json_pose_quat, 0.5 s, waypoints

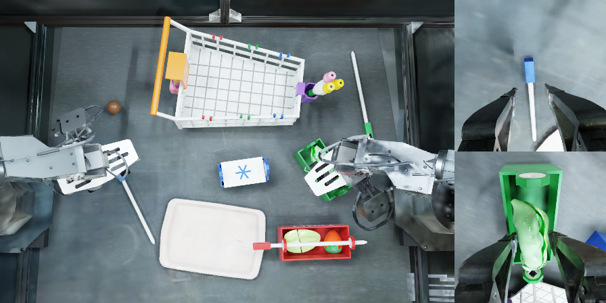R 76 -214 68, 1 1 -100, -53 85 1, 34. L 61 232 59, 2 1 -100, 45 -89 0, 31. Camera 0 1 862, 14 -1 -99, 0 -100 1
{"right": {"position": [0.076, -0.214, 0.068], "rotation": [0.005, -0.277, 0.961, 0.005], "gripper": 0.034}, "left": {"position": [0.061, 0.232, 0.059], "rotation": [0.004, -0.973, -0.230, -0.009], "gripper": 0.031}}

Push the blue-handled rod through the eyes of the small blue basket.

{"right": {"position": [0.075, -0.217, 0.069], "rotation": [-0.005, -0.278, 0.960, -0.014], "gripper": 0.044}, "left": {"position": [0.062, 0.232, 0.059], "rotation": [0.004, -0.974, -0.228, -0.009], "gripper": 0.030}}
